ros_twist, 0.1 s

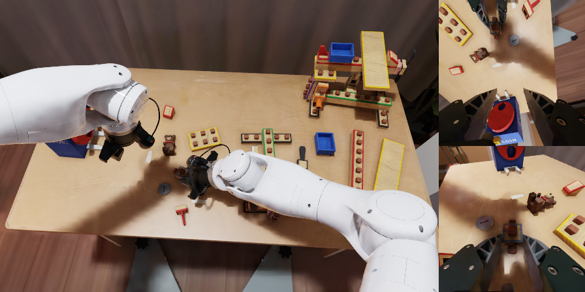R 432 80 17, 25 66 -71, 94 -35 0, 31. L 432 217 177, 8 23 -97, -94 34 0, 48. Camera 105 -46 829, 47 3 -88, 7 -100 0

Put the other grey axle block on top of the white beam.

right_twist: {linear: {x: 0.006, y: -0.001, z: 0.020}, angular: {x: 0.00, y: 0.00, z: 0.00}}
right_gripper: {position: 0.000}
left_twist: {linear: {x: 0.000, y: 0.000, z: 0.000}, angular: {x: 0.00, y: 0.00, z: 0.00}}
left_gripper: {position: 0.050}
